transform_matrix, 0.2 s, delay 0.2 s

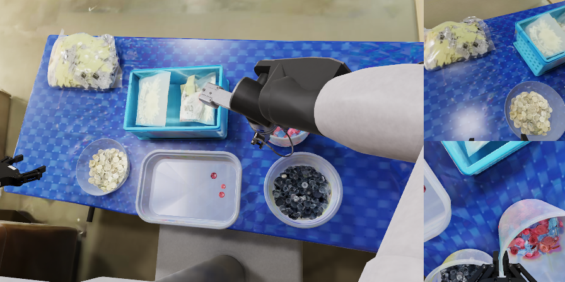R 359 -151 107, 5 -3 -100, 86 -50 5, 5. L 265 430 177, 53 -21 -82, -38 -93 -1, 70. Camera 150 -197 869, 24 22 -94, 6 -97 -22
right matrix: 0.503 0.863 0.046 0.359 0.864 -0.503 -0.029 -0.151 -0.002 0.054 -0.999 0.107; gripper: 0.005
left matrix: 0.759 -0.379 0.530 0.265 -0.318 -0.925 -0.206 0.430 0.568 -0.012 -0.823 0.177; gripper: 0.070

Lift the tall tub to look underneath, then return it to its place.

right matrix: 0.502 0.864 0.045 0.378 0.865 -0.501 -0.028 -0.169 -0.001 0.053 -0.999 0.122; gripper: 0.000
